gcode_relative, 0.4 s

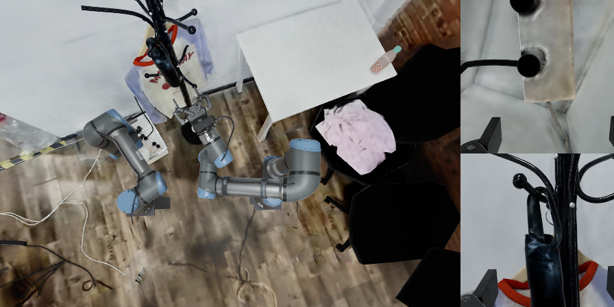R 390 22 1253, 84 48 26, 49 -87 0, 88. L 534 559 196, 10 7 -99, -78 63 -3, 88. Camera -42 -119 2160, 20 -3 -98, -5 -100 2

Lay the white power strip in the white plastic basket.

T2 G91 G1 X-28.0 Y-25.4 Z103.8 A-5.6 B6.6 C-10.0 S87.6
